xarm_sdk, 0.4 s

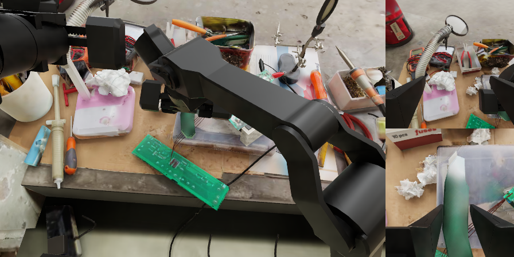R 375 61 77, 36 0 -93, -5 -100 -1, 31. L 354 226 296, 79 -1 -62, -3 -100 -2, 86. Camera 61 24 575, 46 4 -89, 8 -100 0
right.set_servo_cartesian([375.2, 60.7, 76.7, -179.1, -21.2, -3.2])
right.set_gripper_position(310)
left.set_servo_cartesian([353.7, 225.7, 296.5, -177.9, -51.9, -3.2])
left.set_gripper_position(849)

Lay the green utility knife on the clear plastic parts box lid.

right.set_servo_cartesian([375.1, 60.6, 67.5, -179.3, -21.0, -3.0])
right.set_gripper_position(0)
left.set_servo_cartesian([353.7, 225.9, 296.4, -178.0, -51.8, -3.0])
left.set_gripper_position(850)
